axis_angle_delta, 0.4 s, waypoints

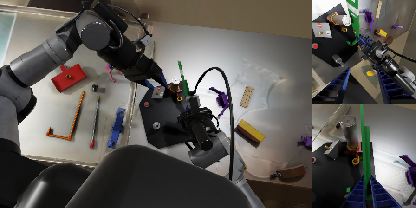R 392 -51 75, 61 36 -71, 57 -82 7, 14. L 369 74 253, -1 -67 -74, 11 -74 67, 59. Camera 140 -1 973, 23 9 -97, 35 -94 0

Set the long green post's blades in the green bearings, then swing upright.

right position: -0.2 0.1 -0.3; rotation: -0.33 0.84 0.44 0.1; gripper: 0.0
left position: 3.4 -2.8 -4.0; rotation: -0.27 -0.76 -0.59 27.5; gripper: 6.0
